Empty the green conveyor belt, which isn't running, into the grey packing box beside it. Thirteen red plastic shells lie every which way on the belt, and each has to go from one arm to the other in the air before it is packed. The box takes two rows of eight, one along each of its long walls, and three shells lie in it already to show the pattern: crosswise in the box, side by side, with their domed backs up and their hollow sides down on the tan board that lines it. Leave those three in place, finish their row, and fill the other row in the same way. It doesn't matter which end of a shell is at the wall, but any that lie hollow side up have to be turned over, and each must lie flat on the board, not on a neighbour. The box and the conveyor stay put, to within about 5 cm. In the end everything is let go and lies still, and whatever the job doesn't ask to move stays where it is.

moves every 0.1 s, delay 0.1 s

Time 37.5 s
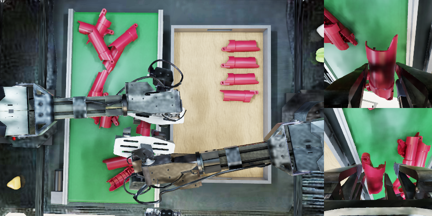C587 R478690250483593531597522487058 L483690254466593487594533487036

R501505500
R501505500
R501505500
R502504500
R501505500500500499460
R501505500500500499460
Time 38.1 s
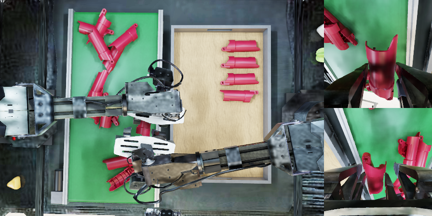C587 R478690250483594531597522487052 L483690254465593487594533487036

R500504500500500500460
R499503500500500500460 L502500501
R499503500500500500460 L502500500
R499503501500500500460
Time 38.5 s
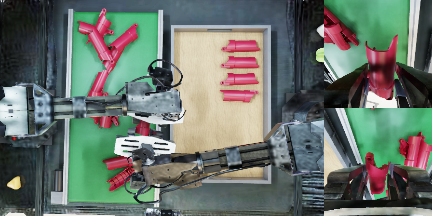C587 R479690250484594531597521487040 L482690255465593487593534487036

R499503501 L502500499499500499529
R498502501 L502500499499500499529
R497509494500501500490 L506489507499500499525
R499513490500503499490 L508477515500501500506
R509508501498507499490 L504476527500504497500
